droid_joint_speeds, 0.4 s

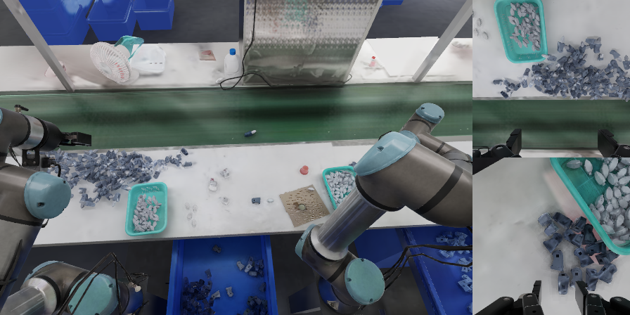R joints 44 -78 110 -123 -90 -16, 455 -669 110, 0 0 -100, 50 87 0, 43. L joints 72 -125 111 -104 -82 -15, 381 440 428, 48 -1 -88, 2 100 -1, 87. Camera -93 -2 1047, 54 -4 -84, -5 -100 1

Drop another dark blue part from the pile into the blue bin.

[-0.01, 0.03, 0.11, -0.15, 0.00, -0.01, 0.58, 0.00, 0.00, 0.00, 0.00, 0.00, 0.00, 0.00]
